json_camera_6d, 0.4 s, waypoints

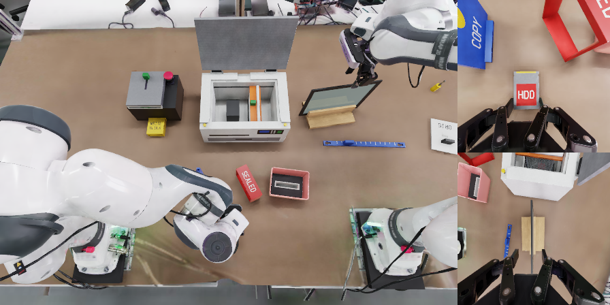R 431 -258 811, 3 35 94, -14 -93 35, 55. L -12 288 883, 3 19 98, 100 0 -3, 56. Camera 938, -2 -32 -95
{"right": {"position": [0.431, -0.258, 0.811], "rotation": [-0.989, 0.143, -0.021, -0.142, -0.927, 0.347], "gripper": 0.055}, "left": {"position": [-0.012, 0.288, 0.883], "rotation": [0.009, -0.983, 0.185, 0.999, 0.003, -0.034], "gripper": 0.056}}

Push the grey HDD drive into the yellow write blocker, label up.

{"right": {"position": [0.431, -0.258, 0.810], "rotation": [-0.989, 0.143, -0.022, -0.142, -0.927, 0.347], "gripper": 0.055}, "left": {"position": [-0.012, 0.287, 0.881], "rotation": [0.009, -0.983, 0.185, 0.999, 0.003, -0.034], "gripper": 0.015}}
